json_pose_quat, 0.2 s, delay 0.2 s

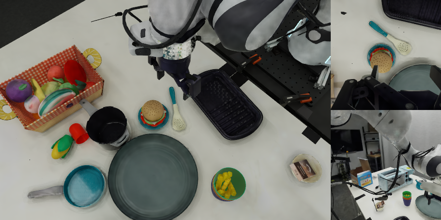R 514 -128 184, -3 1 -100, -8 100 2, 88. Camera 764 124 756, -30 -34 -89, -76 65 1
{"arm": {"position": [0.514, -0.128, 0.184], "rotation": [0.016, 0.042, -0.999, -0.008], "gripper": 0.088}}

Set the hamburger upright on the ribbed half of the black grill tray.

{"arm": {"position": [0.546, -0.162, 0.147], "rotation": [0.007, 0.047, -0.999, -0.005]}}
